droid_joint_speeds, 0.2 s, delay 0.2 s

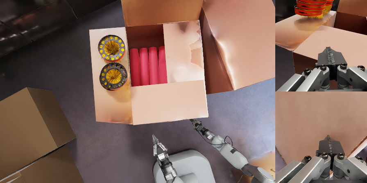R joints -51 62 -25 47 15 33 5, 490 -152 404, 81 46 -37, 58 -75 32, 0. L joints 62 -49 4 -130 -49 10 -62, 508 221 837, 95 16 -27, 21 -97 15, 0. Camera 723 268 1794, 8 -2 -100, -24 -97 0

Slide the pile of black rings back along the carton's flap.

[0.00, 0.00, 0.00, 0.00, 0.00, 0.00, 0.00, 1.00, -0.37, -0.10, 0.01, 0.39, -0.05, 0.13, 0.20, 1.00]
